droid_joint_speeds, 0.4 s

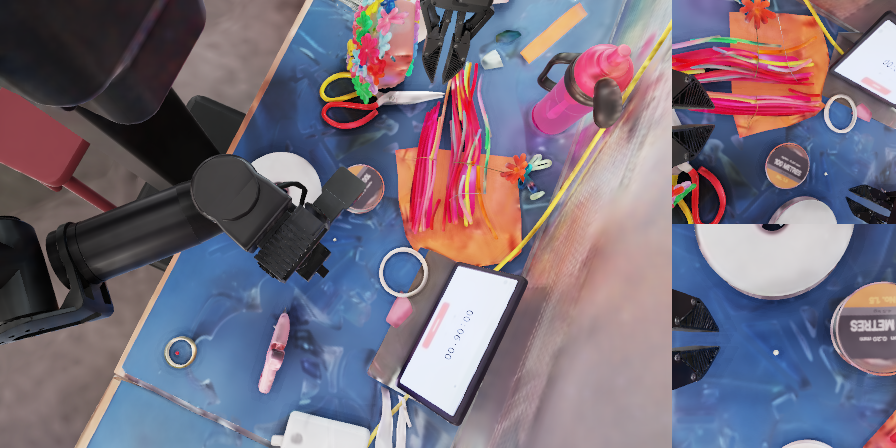R joints 9 -17 45 -110 82 62 84, 208 -118 40, -1 0 -100, 97 -26 -1, 13. L joints 24 47 1 -132 -12 39 -65, 288 229 173, 14 -46 -87, -96 -28 -1, 14. Camera 296 -177 875, -8 16 -98, 91 42 0

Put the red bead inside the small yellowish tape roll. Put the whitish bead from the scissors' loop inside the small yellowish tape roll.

[-0.18, 0.13, 0.12, 0.20, 0.03, -0.06, 0.02, 0.87, 0.22, -0.12, 0.44, 0.13, 0.20, -0.22, -0.03, 0.85]
